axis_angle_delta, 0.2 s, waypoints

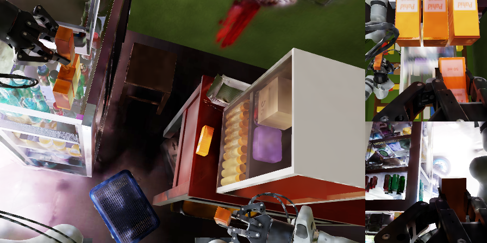R 142 -108 1009, 29 72 -63, -94 35 -4, 24. L 478 309 1135, -12 -86 -50, 99 -13 -1, 30. Camera 129 216 1751, 33 -26 -91, 1 -96 27

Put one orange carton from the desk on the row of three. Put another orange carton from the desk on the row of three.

right position: 0.0 0.0 0.0; rotation: -0.91 -0.06 -0.42 0.1; gripper: 0.0
left position: 0.0 0.0 -1.4; rotation: -0.67 -0.33 0.66 0.4; gripper: 0.0
